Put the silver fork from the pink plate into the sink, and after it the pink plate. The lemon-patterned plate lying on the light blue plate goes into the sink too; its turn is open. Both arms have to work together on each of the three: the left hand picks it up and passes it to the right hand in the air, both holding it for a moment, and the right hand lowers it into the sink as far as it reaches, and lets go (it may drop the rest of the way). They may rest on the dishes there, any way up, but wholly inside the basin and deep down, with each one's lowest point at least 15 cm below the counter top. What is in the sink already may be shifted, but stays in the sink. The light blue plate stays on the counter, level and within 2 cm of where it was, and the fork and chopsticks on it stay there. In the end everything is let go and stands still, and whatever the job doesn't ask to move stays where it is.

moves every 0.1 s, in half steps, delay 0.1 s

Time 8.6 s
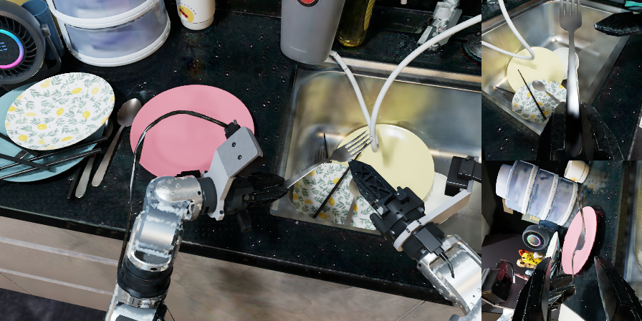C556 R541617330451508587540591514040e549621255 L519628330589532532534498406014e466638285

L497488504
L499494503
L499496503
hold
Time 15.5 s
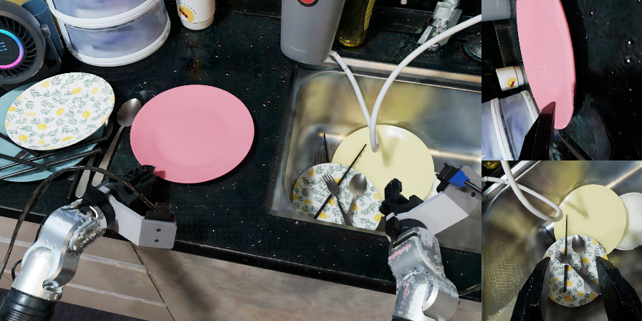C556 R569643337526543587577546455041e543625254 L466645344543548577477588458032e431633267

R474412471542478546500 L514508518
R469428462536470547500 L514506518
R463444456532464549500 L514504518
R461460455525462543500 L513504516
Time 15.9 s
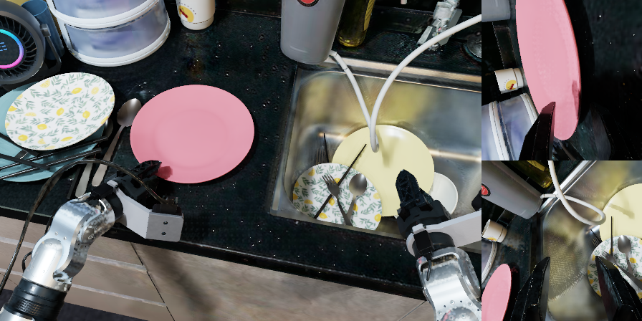C556 R566629332505526597565573477041e545629250 L468646347543548577477588458032e433634270

R463468459521464541500 L510502515
R471476466517470532500 L508500511
R476484472513476525500 L507500510
R484494483507486517500 L507500505500500500469
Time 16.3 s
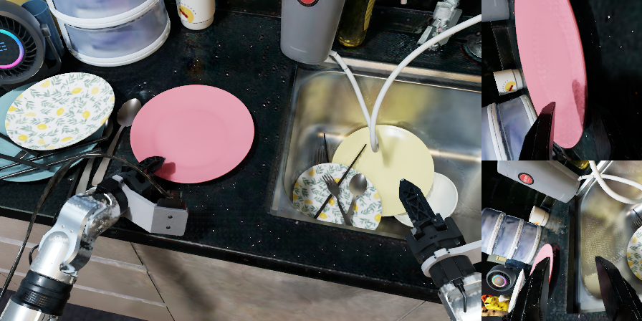C556 R561624325483513598551586497041e547630248 L469647349543548577477588458032e434633272

R491498491503494510500 L506498503500500500469
R496498497501498506500 L505496502500500500483
R495500498 L505496502
R495500498 L504498500
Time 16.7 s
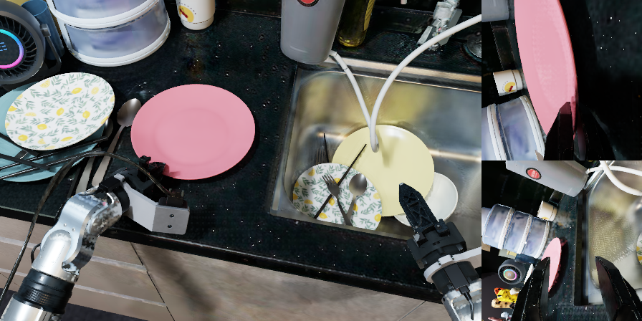C556 R560624324479511597547588500041e548630247 L469647350543548577477588458005e435633272

R495498498 L504498500
L504498500
L504498500
hold
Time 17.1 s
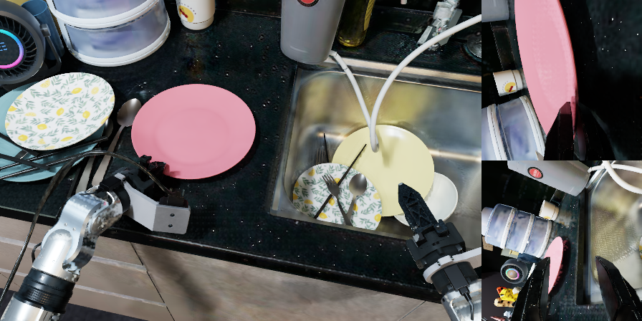C556 R559623324478510597546589501041e548630247 L470647350543548576477587457005e435633272

hold
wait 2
L504484500505502497496
L508468498509504495496
L517440498518508491496
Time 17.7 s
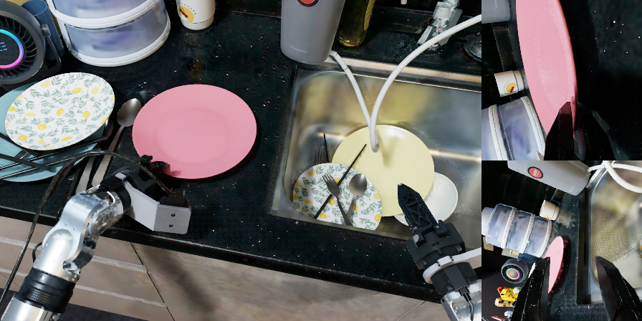C556 R559624324478510597546589501041e548630247 L470646350543548576476588458005e435633273

L526418498524510485496
L556424495527516483497
L581434496531520482497
L612458494532524483497
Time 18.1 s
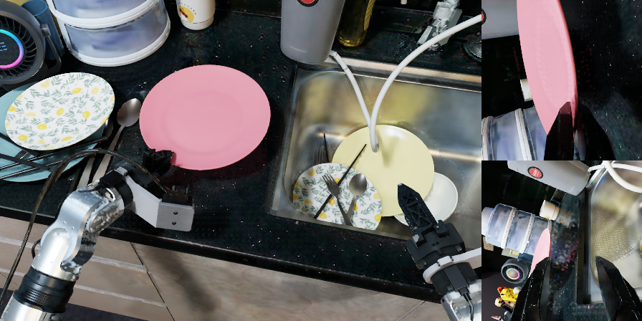C556 R559624324478510597546589501041e548630247 L477635349551535578480593471005e436634273

L624478492532524488497
L634486489533526490497
L634488489535526489497
L635490490535526489497
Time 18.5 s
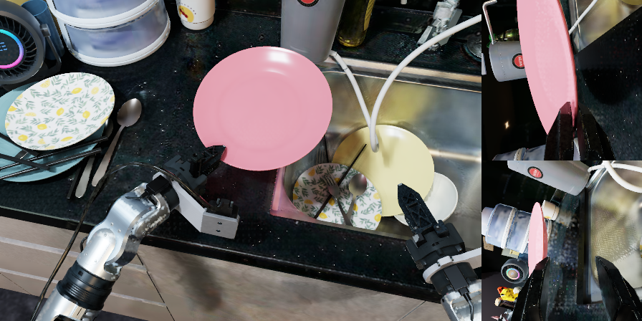C556 R559624324478510597546589501041e548630247 L499631348565516574486599491005e445638278

L636496488533526490497
L627494488528526490497
L612498489525522492497
L585496490521518493497
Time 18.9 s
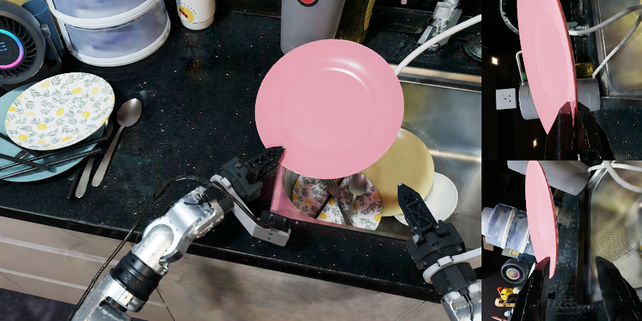C556 R559624324478510597546589501041e548630247 L522629346576498565493599511005e456639283

L565496491517514493497
L536496495509508495497
L519490497506504495497
L509488495504502495497
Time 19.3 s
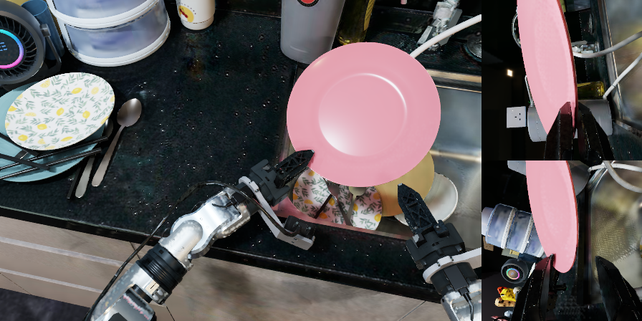C556 R559624324478510597546589501041e548630247 L531631345580493559495598518005e463638285

L509484495504502495497
L507486496504502495497
L507484496504502495497
L507486496
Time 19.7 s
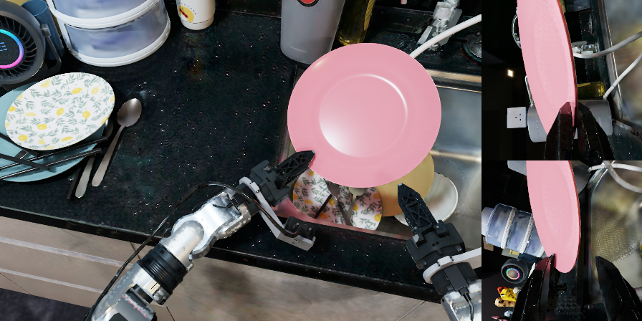C556 R559624324478510597546589501041e548630247 L531630345581492559495598519005e463638285

L504492498
L502494499
L502496499
hold
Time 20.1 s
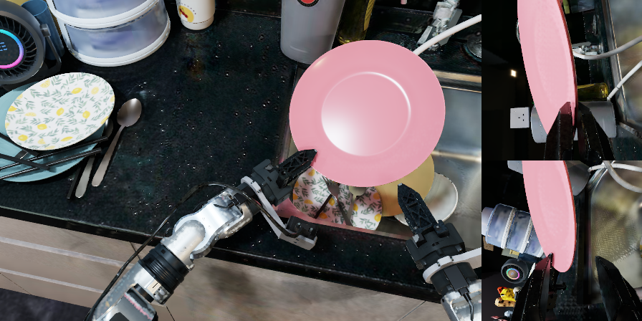C556 R559624324478510597546589501041e548630247 L532629345581490558497598520005e463637285

hold
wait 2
R498500514
R497502529503498501500
R497508547
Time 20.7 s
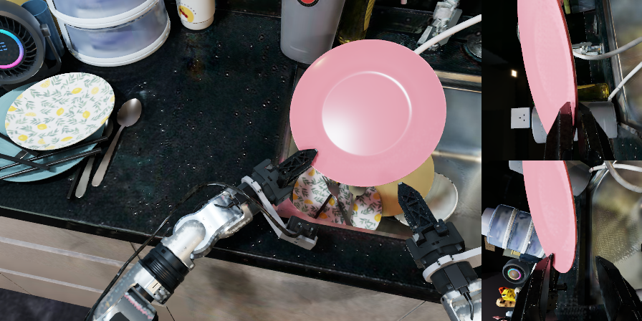C556 R559623325478509597545589502041e548630248 L532629345581490558497598521005e463637285

R497510556
R498510548
R500512538
R502510521499502498460
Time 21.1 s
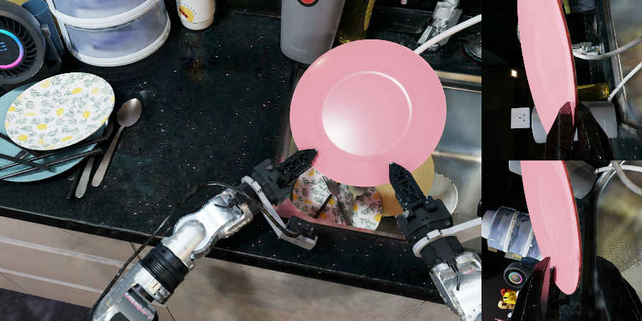C556 R558624333477508597544590503041e549625251 L532629345581490558497598521005e463637285

R503506510501502497460
R504500503501500497473
R504498500500500496493
R503498501498500496495
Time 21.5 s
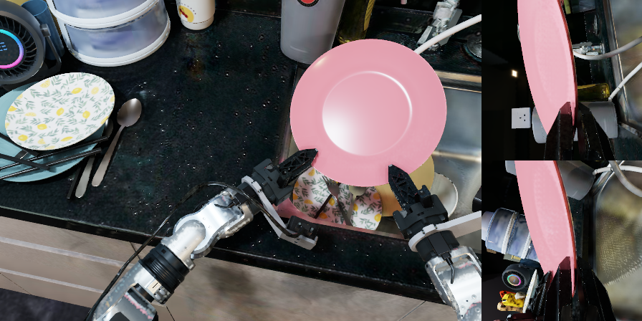C556 R558625335477508597544590503005e549624252 L532629345581490558497598521005e463637285

R503496501501500497495
R503498501501500497495
hold
hold
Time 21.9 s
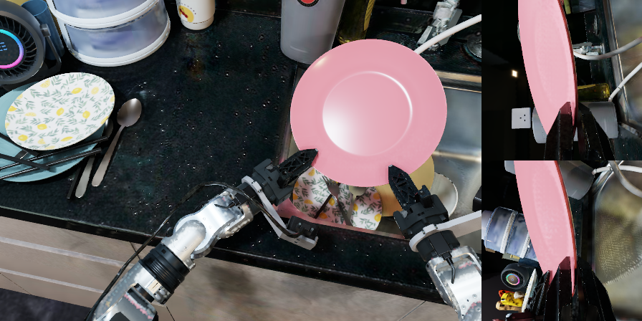C556 R558625335477508597545589503005e550624252 L532629345581490558497598521005e463637285

hold
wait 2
L498502501498500501523
L498500501498500501523
L500502500498500501516
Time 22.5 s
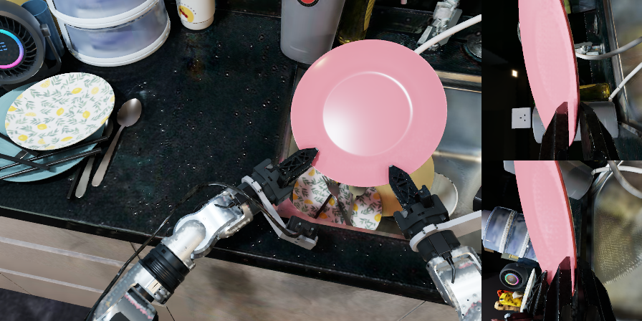C556 R558625335477509597545589503005e550624252 L532629345581490558497598521017e463637285

R498496501
R497496499
R497496499
R497496499
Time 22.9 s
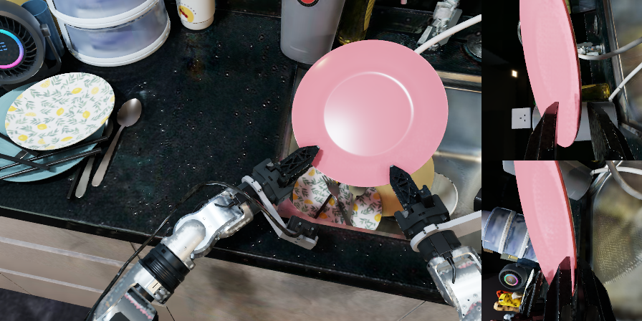C556 R558625335477509597546589503005e550624252 L532629345581490558497598521026e463637285

R505498497496508497495 L482504487
R517498493492514493495 L465506476
R536498486487526489495 L436502468498494496500
R551498480483536484495 L420494467496486493500
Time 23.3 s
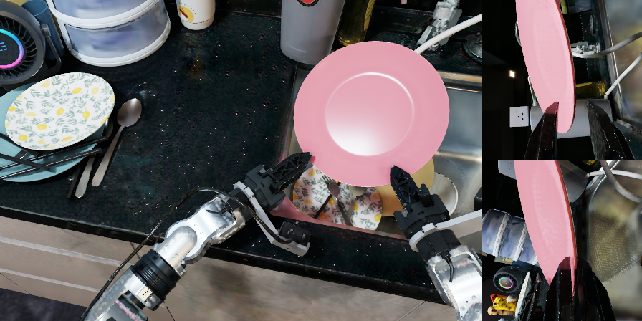C556 R560625334483513598549587497005e548625252 L528631342581492559495598520026e459639283

R553498477479542482495 L406484488487468489500
R557498475478542480495 L401472513484452486500
R560500476478542480495 L397470531480442483500
R561504475477544478495 L395478537476438485500
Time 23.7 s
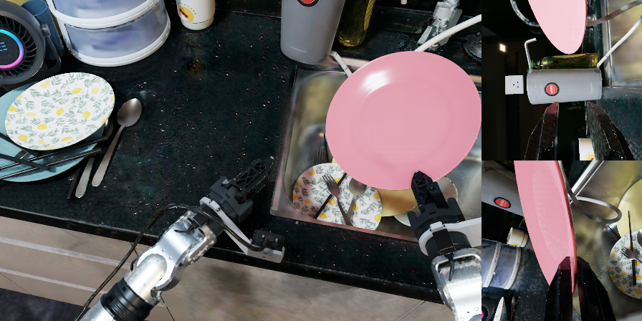C556 R568624331507525597555580476005e545627252 L512629341567493574499599510026e452643275

R561506475475544479495 L391482537476436488500
R559500474477544478495 L388484536476434488500
R552508479475538477495 L387490534476436488500
R546516485475534477495 L388492531476436488500
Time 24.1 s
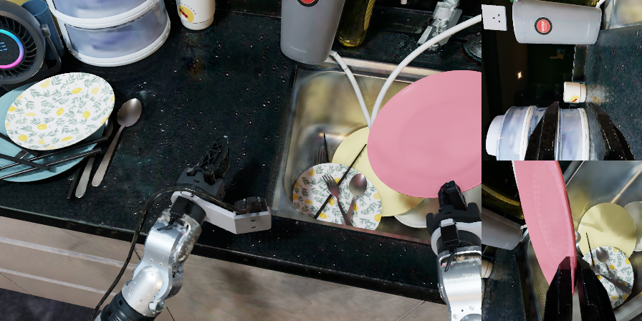C556 R578625327534535587554569451005e543627253 L495625347536502593507600495026e455645273

R539534493472526476495 L388500531474436489500
R530552498468518478495 L387506530474434489500
R520574508467506479495 L387518530472434490500
R513586516466498482495 L386526528473434492500
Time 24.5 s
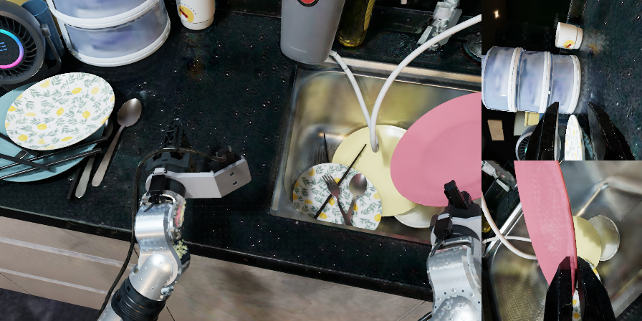C556 R584631326549543576554554435005e543626254 L477623354501515599520597485026e460643278

R507588519468492483495 L388534527473436492500
R506584520469490484495 L387538525473436492500
R505568513476492488495 L395536523474440493500
R509550509481496490495 L405532518475446495500e507452544
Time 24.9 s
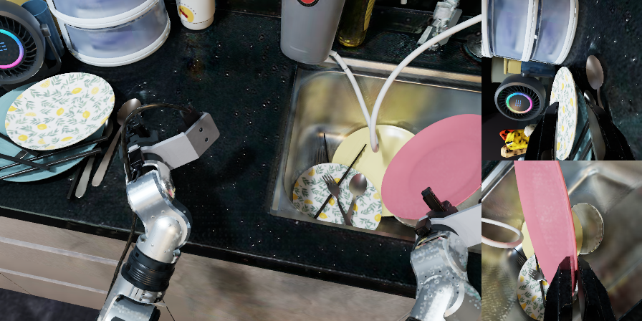C556 R584645329548552571561538430005e545623255 L459628359468532589535592480026e464638285

R507528501489498492495 L427526511481458499500e501460533
R510514497494500492495 L445524506484468499500
R508500498497500495495 L475516504492484502500
R509500495497502495495 L486504503496492505500
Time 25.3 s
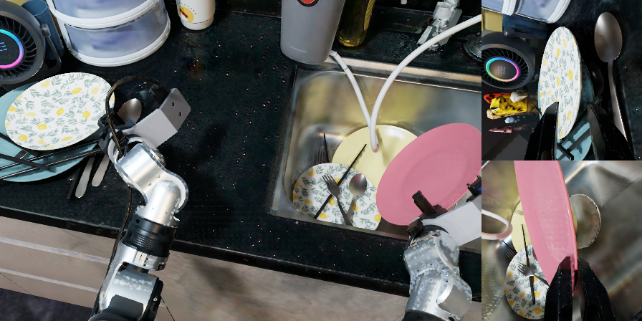C556 R584651330547555569563534430005e545621256 L447632362450543575544587480026e466631291

R507498496497502495495 L493498499499498507500
R507496496499502494495 L497494499501500506500
R505498497 L497492499501500506500
L498492501501500506500
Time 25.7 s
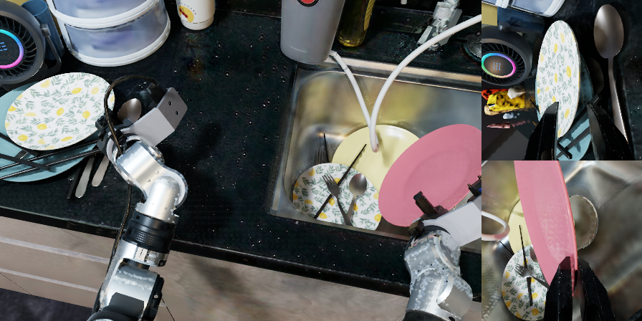C556 R585651330548555568563532429005e546621256 L446633362448544573545587479026e466631291

L498494501501500506500
L497494499
L498494501
hold
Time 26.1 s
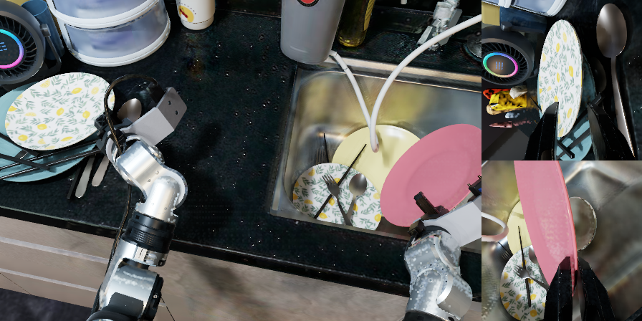C556 R585650330549555568563531429005e546621256 L445633362447543573544588480026e466631291

hold
hold
hold
R498502501500500500537 L499506503
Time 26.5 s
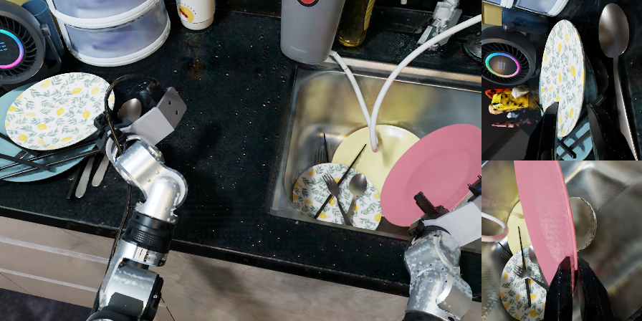C556 R585650330549555568563531429005e546621256 L445632362447543573543588480026e466631291

R500500500500500500537 L497508508
R497504499498500501527 L498518517499498498500
R497504499498498501508 L500528522498496496500
R489482497510494506500 L500534525497496495500
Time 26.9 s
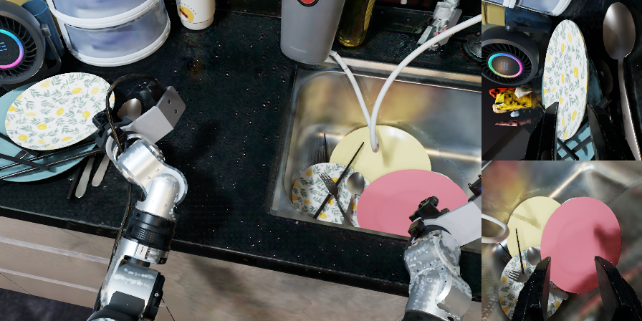C556 R585650330549554568563532429041e545621256 L444633364445541573541589481026e467630292

R483462493520490512500 L497532524498496496500
R469420492541484522500 L495528521
R456396489553476529500 L494526519
R442396485555468537500 L490518516
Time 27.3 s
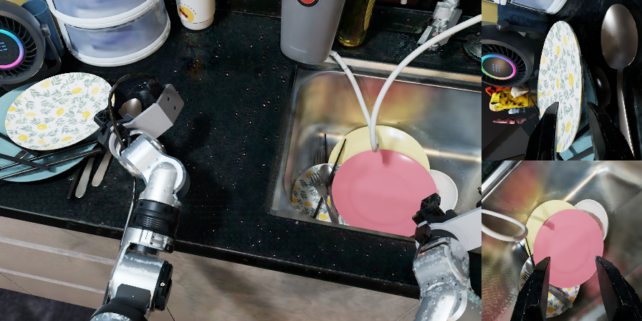C556 R582642329541547578565545438041e545626253 L443637367443541571542589482026e469626294

R436404486553464538500 L488512515
R422430484542456541500 L485506515
R416452481536450542500 L488508515
R416468481528448542500 L490506514
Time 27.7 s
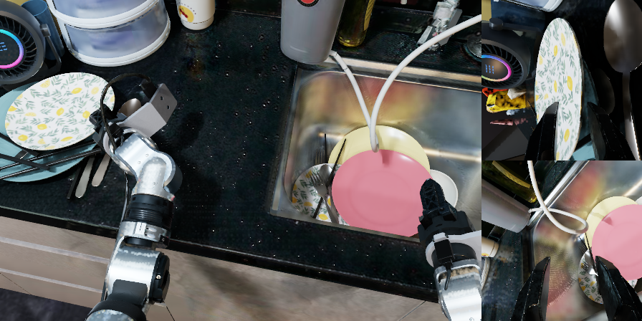C556 R572627327514528595561573469041e544630250 L439639370443542571542589482026e468624295

R422476480524452537500 L490506512
R440484484518462529500 L494506510
R455492487513470525500 L497504508
R475498491507482517500 L501502506500500496475
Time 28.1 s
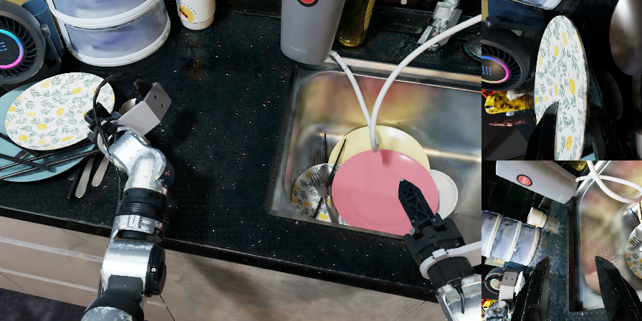C556 R559623324485515598551586494041e545631249 L437640371443542571542589481026e467622296

R488500495503492510500 L502498504500500496475
R495500496503498505500 L504498503501500497487
R498502496 L502492504
L502492504
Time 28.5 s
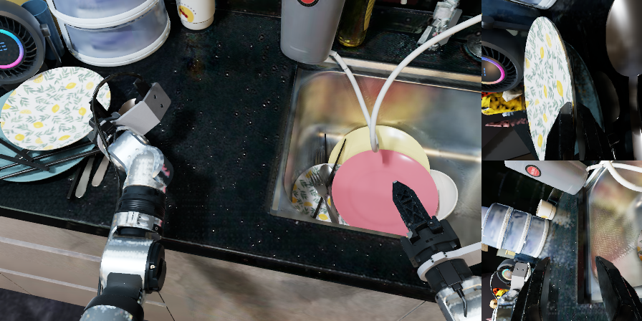C556 R557622324480513597548588498041e545630249 L437641371444544570544588480004e467621296

L502492504
L502490504
L502492504
L502492504
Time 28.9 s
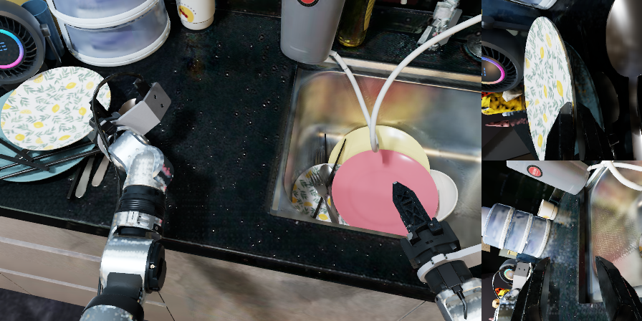C556 R557622323480512597547588499041e545631248 L437641372444544570544588481004e467621296

L501496502
hold
hold
L503482496501504502497
L507468492504506503497
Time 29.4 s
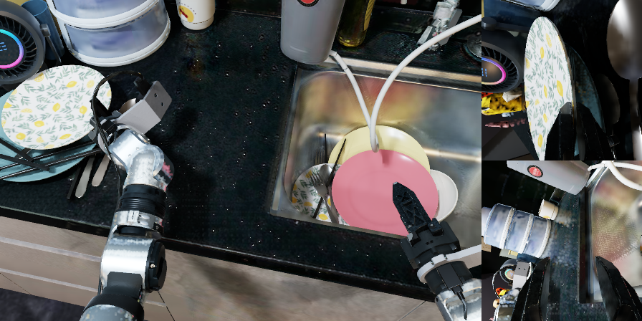C556 R557622323480512597547588499041e545631248 L437641372444544571544588481004e467621296

L518446482507512505497
L526428475511516508497
L550438467515530508497
L566456459516538505497
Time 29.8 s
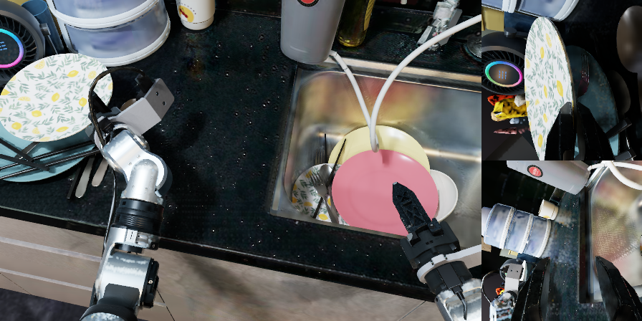C556 R557623323480512597547588499041e545631248 L440632369449539577540590481004e464628293

L583472452518546504497
L596478450518552504497
L598484449518554504497
L595484448519554501497
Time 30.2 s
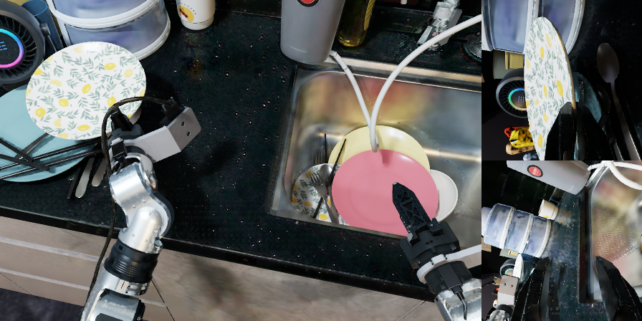C556 R557623323480512597547588499041e545631248 L455628361472527592529594481004e459638284

L596490450516554501497
L594490451517554502497
L593494454515554503497e471516461
L592498456515554503497e469510467
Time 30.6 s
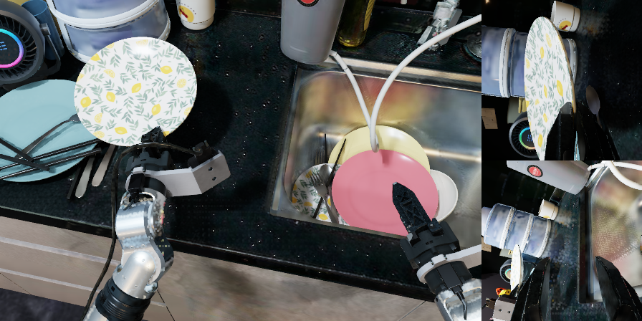C556 R557623323480512597547588499041e545631248 L472625352503516599519597483004e454643276

L593500463515554503497
L592504465515552503497
L591506471513552504497
L591508475513552504497
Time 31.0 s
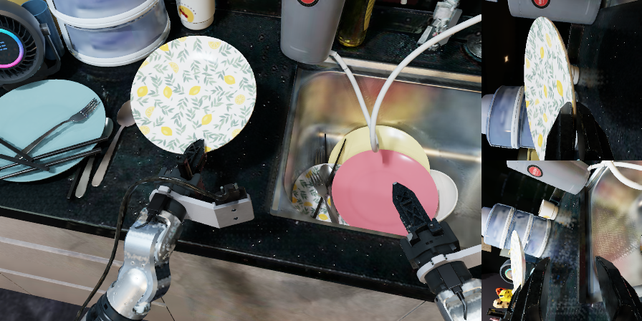C556 R557623323480512597547588499041e545631248 L490624346536505593511599490004e450644272

L589514481512552505497
L591516484512552505497
L589514489512550505497
L589516494512550505497
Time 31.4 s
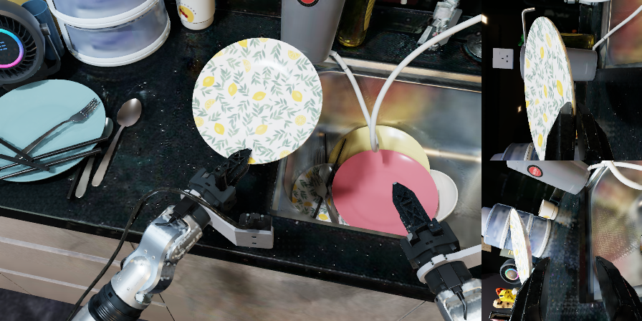C556 R557623323480512597547588499041e545631248 L509624341565498576504600499004e450642276

L589520497512550505497
L589520497509550504497
L580524497506546503497
L569520498504540503497
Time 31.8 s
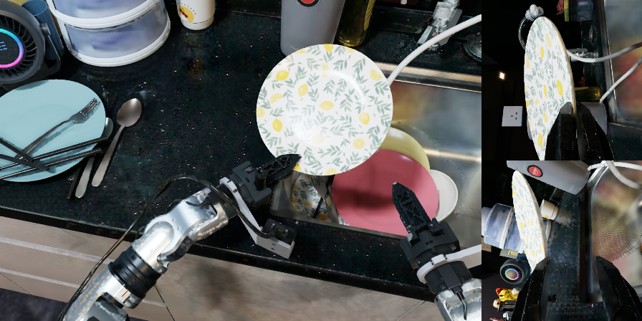C556 R557623323480512597547588499041e545631248 L527625339586495550500599510004e455636285

L548518502501528502497
L535520502499520503497
L514510506497510499497
L502502508
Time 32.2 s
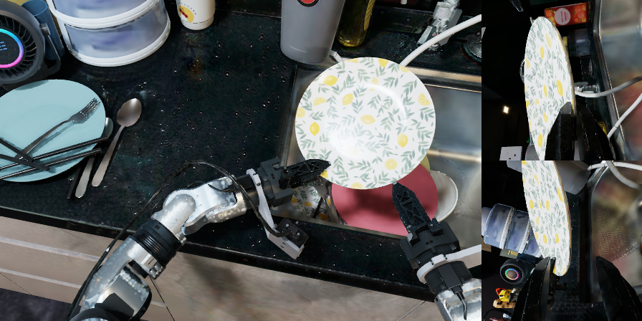C556 R557623323480512597547589499041e545631248 L537628338595497532498599515004e462630291

L496496509495496494497
L497490511496496493497
L495488512496496493497
L495490512496496493497
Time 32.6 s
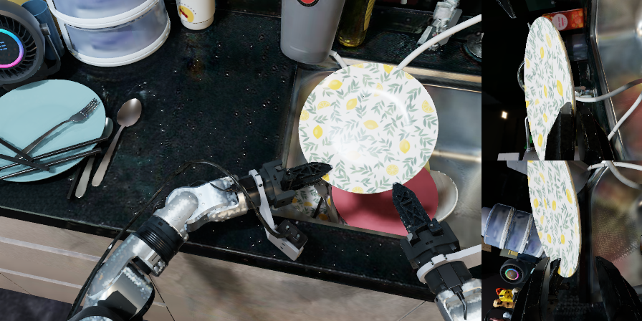C556 R557623323480512597547589499041e545631248 L537630337595498530498599515004e463629292

L494488510496496493497
L497490506497496495497
L497496504
hold
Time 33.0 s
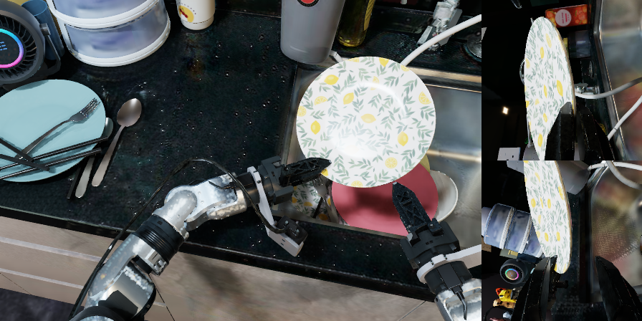C556 R557623323480512597547589499041e545631248 L536628339595496532500599514004e463629292

hold
hold
hold
R498500513
R495500525
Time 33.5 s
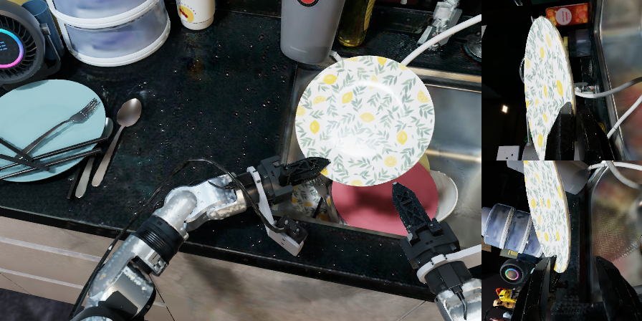C556 R557622323479511597546589499041e545631248 L536628339594495533500599513004e463630292

R493504542
R488504551
R493506547
R496506536495502496500
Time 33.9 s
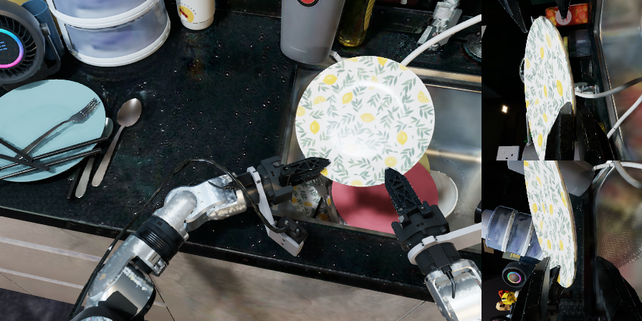C556 R555622330479511597545589500041e545628251 L536628339594495533500599513004e463630292

R499504521497502495460
R502500508498502496460
R504498503500502496473
R503496501500500496493
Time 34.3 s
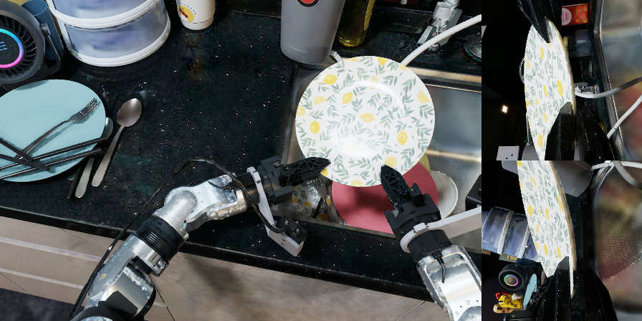C556 R554623334479512597545589498006e546626252 L536628339594495533500599513004e463630292

R503496501
R503496501
R503498501
hold
